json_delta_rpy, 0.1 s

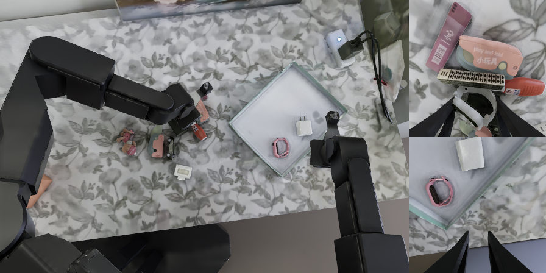R 547 -204 112, 1 0 -100, 58 -81 1, 25. L 403 174 37, 0 0 -100, -19 -98 0, 50. Camera 277 -22 947, 13 11 -99, 65 -76 0

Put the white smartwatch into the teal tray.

{"left": {"position": {"x": -0.5, "y": 0.6, "z": 2.3}, "grip": 0.42}}
